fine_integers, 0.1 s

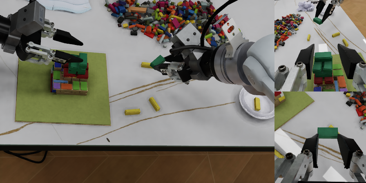R 606 -357 78, 58 34 -74, 62 -77 14, 30. L 612 -174 106, -7 -96 -29, -99 10 -9, 39. Camera -15 -13 854, 55 -28 -78, -16 -96 23
60570,-35708,7825,-26434,-10167,-10748,3048,61167,-17403,10594,12966,-15384,10731,3941

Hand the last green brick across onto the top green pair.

58380,-31891,9769,-24474,-13696,-10609,1940,58543,-19069,12378,13058,-16937,10843,4478
